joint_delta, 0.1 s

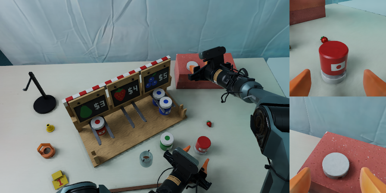R joints -8 121 -75 -67 -24 54, 568 -284 146, 84 27 -47, 31 -95 1, 63. L joints -78 139 -77 -44 -49 21, 247 -231 55, 70 -66 -27, -68 -73 1, 65. Camera -13 -46 746, 59 -3 -80, -5 -100 0

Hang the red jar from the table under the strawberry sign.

R500500500500500500501 L503499497495496505501
